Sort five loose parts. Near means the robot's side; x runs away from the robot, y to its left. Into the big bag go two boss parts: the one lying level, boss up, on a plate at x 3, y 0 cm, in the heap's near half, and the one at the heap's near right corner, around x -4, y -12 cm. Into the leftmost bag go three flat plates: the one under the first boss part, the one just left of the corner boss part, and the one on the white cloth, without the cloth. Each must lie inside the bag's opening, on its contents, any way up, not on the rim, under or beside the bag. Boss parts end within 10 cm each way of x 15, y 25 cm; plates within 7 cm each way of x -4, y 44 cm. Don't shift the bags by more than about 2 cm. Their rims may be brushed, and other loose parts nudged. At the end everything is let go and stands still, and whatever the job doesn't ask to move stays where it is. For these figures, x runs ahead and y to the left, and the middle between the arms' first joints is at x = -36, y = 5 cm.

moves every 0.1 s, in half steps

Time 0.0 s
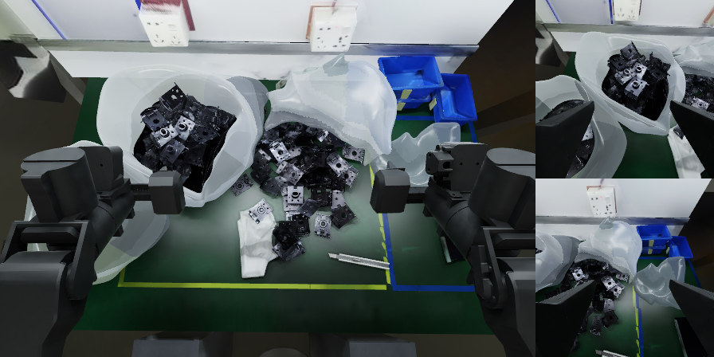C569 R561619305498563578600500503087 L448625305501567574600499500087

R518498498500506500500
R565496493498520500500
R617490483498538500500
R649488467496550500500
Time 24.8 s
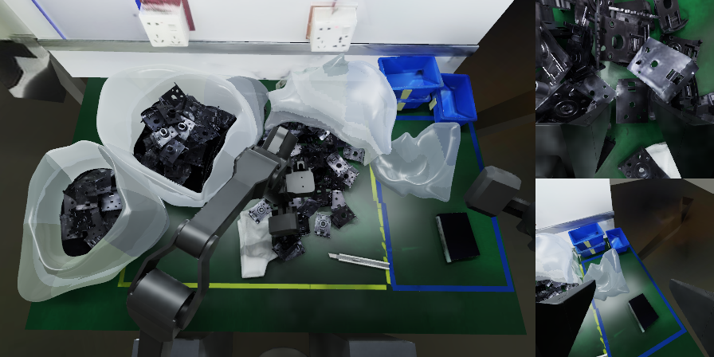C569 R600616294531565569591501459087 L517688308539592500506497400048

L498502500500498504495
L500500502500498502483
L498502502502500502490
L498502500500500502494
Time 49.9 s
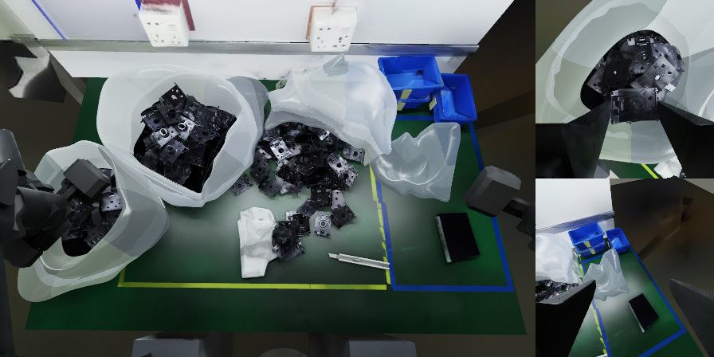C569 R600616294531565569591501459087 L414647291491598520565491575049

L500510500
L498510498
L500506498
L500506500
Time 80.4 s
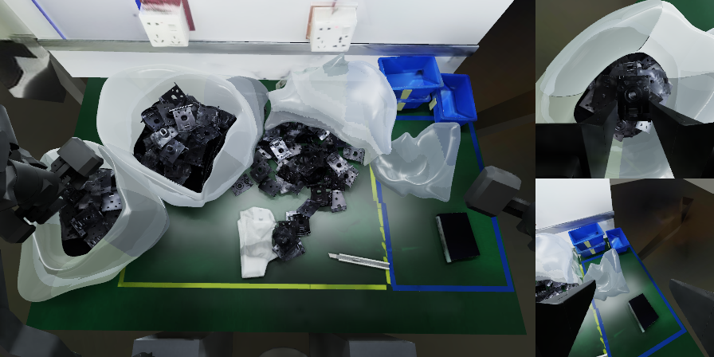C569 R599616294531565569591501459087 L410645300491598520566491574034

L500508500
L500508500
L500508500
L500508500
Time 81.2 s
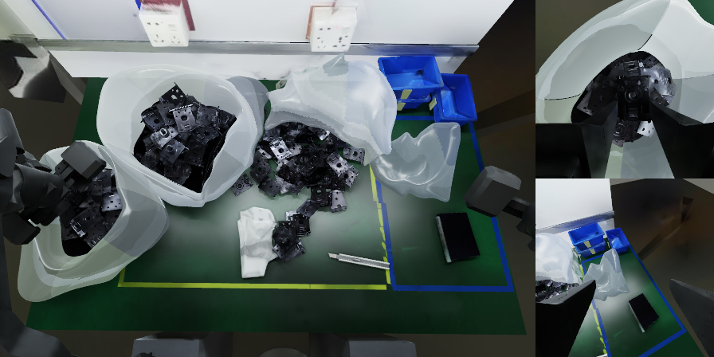C569 R599616294531565569591501459087 L410648300490597520566491574034

L502508500
L500510500
L500510500
L500500500
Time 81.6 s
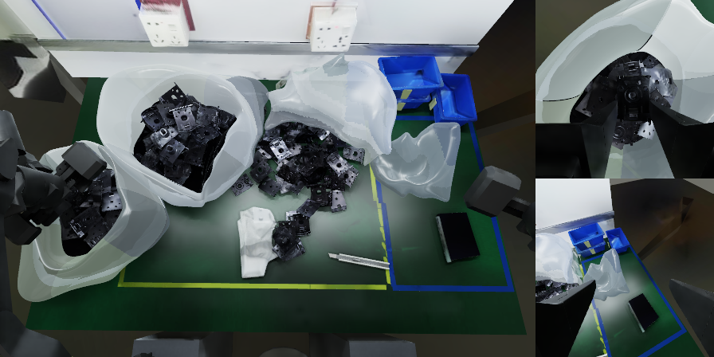C569 R599616294531565569591501459087 L410649300490597521566491574034

L500500500
hold
hold
L500502500502500500514
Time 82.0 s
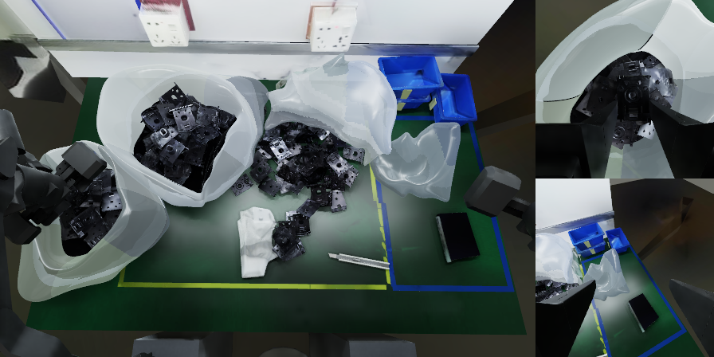C569 R599616294531565569591501459087 L410649300490597520566491574036

L500504500500500500514
L500502498500500500509
hold
hold
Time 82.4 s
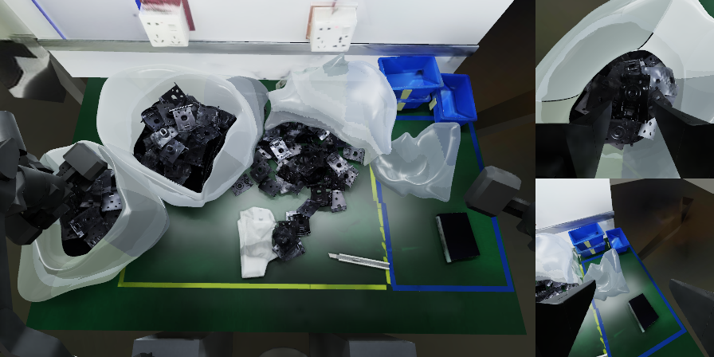C569 R599616294531565569591501459087 L410649300491597520566491574047

hold
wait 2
L500480500
L500460500
L505430491508500503500
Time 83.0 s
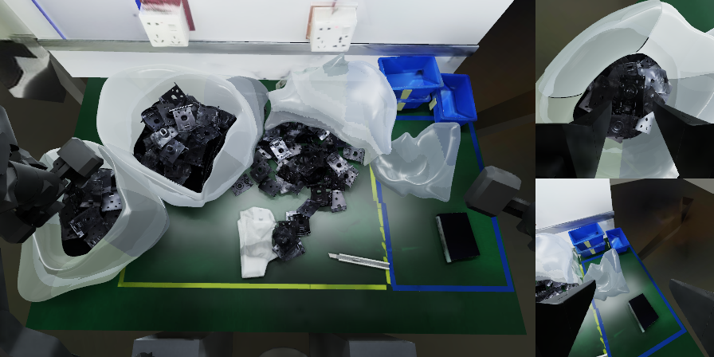C569 R599616294531565569591501459087 L410644300490597521566490574047

L510414479513500508500
L516410468519502510500
L521414458523504511500
L511452471513502506500
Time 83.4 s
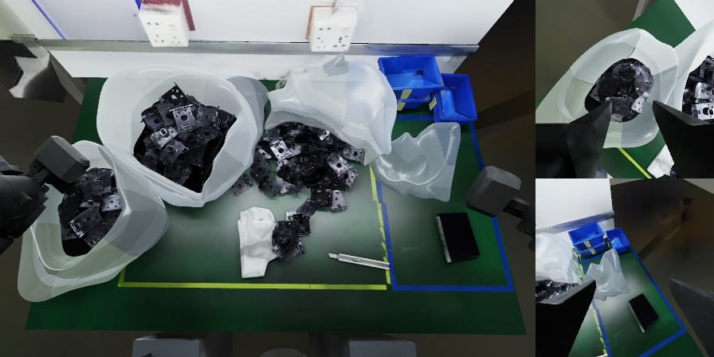C569 R599616294531565569591501459087 L413627294485593534568485571047

L505484491
L500502500
hold
hold
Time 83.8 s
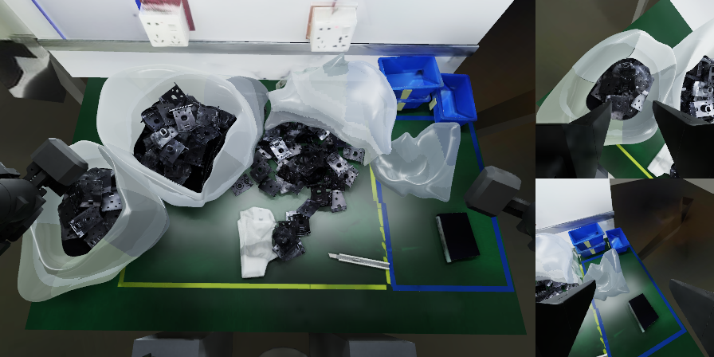C569 R599616294531565569591501459087 L413627293485593534569485571047

hold
hold
hold
hold
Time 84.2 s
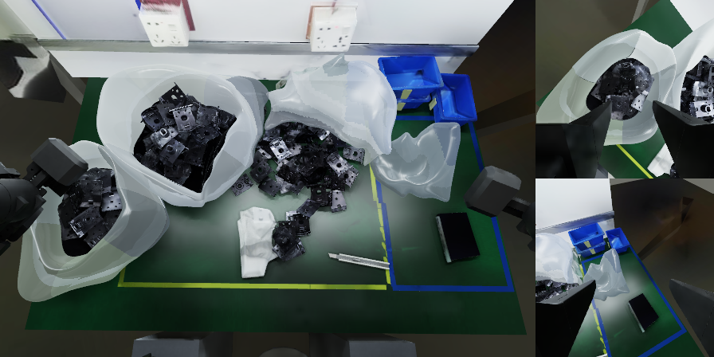C569 R599616294531565569591501459087 L413627293485593534569485571047

hold
hold
hold
hold
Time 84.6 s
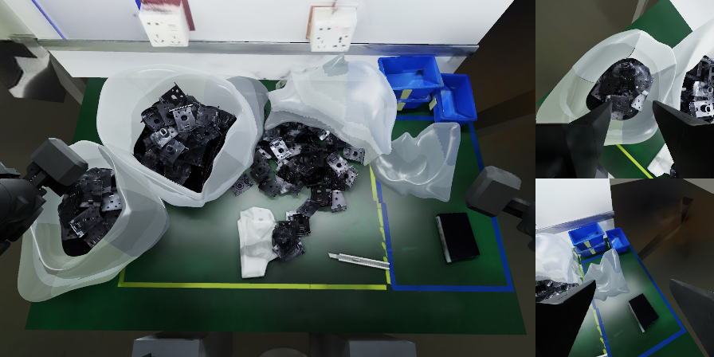C569 R599616294531565569591501459087 L413627293485593534569485571047

hold
hold
hold
hold
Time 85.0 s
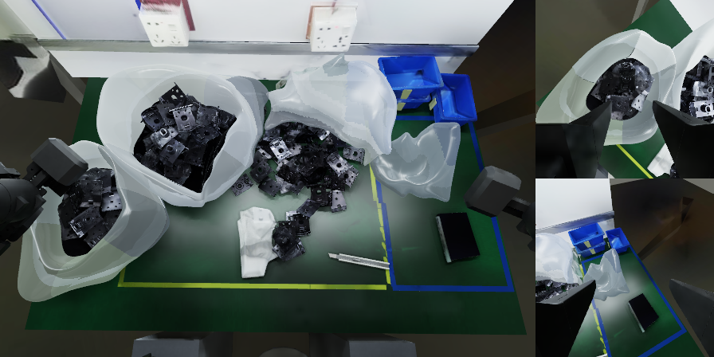C569 R599616294531565569591501459087 L413627293485593534569485571047

done
